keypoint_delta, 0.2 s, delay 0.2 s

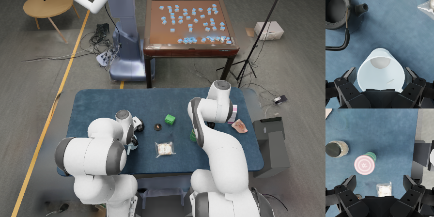R 251 939 511, 0 100 0, 4 0 -100, 85. L -209 1169 503, 0 100 0, 65 0 -76, 85. Camera 1263, 0 84 54, 100 0 0

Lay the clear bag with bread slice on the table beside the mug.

R500500500500500504500500496 L511438499494500490505499510
